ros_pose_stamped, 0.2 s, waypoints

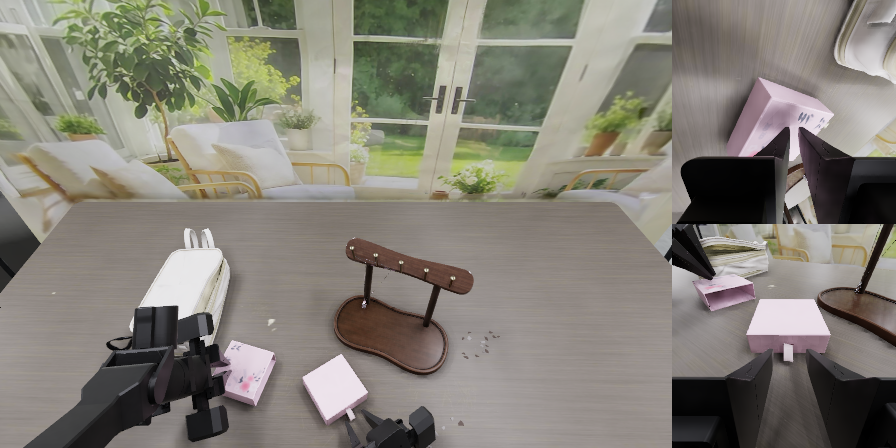R 283 -30 24, 78 53 -33, 56 -83 -1, 30. L 359 208 49, 51 -27 -82, 85 28 44, 8. Camera 67 -1 681, 73 2 -68, 3 -100 0
right_pose: {position: {x: 0.2835, y: -0.0298, z: 0.0239}, orientation: {x: -0.782, y: -0.237, z: -0.551, w: 0.171}}
right_gripper: {position: 0.0296}
left_pose: {position: {x: 0.3592, y: 0.2076, z: 0.0492}, orientation: {x: 0.596, y: 0.744, z: 0.058, w: 0.297}}
left_gripper: {position: 0.0081}

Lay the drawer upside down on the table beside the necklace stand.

right_pose: {position: {x: 0.2767, y: -0.0340, z: 0.0267}, orientation: {x: -0.783, y: -0.236, z: -0.549, w: 0.172}}
right_gripper: {position: 0.0295}
